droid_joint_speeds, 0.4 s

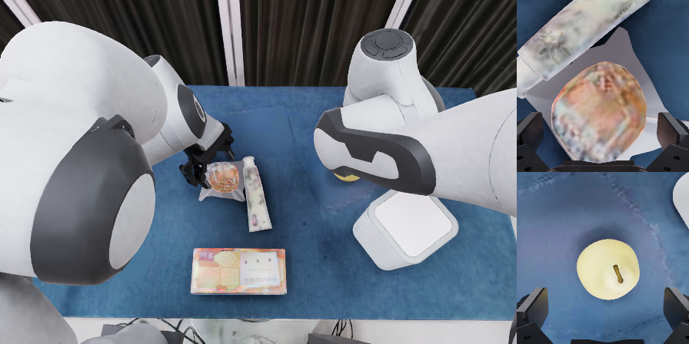R joints -2 5 13 -140 -14 142 62, 474 -171 134, 0 -13 -99, -99 -10 1, 85. L joints -20 20 12 -137 -42 139 103, 427 137 36, -21 -35 -91, -87 49 1, 85. Camera 110 11 853, 37 4 -93, 10 -100 0

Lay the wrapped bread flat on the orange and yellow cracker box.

[0.00, 0.00, 0.00, 0.00, 0.00, 0.00, 0.00, 0.00, -0.01, 0.04, -0.02, 0.00, -0.05, 0.03, 0.03, 0.00]
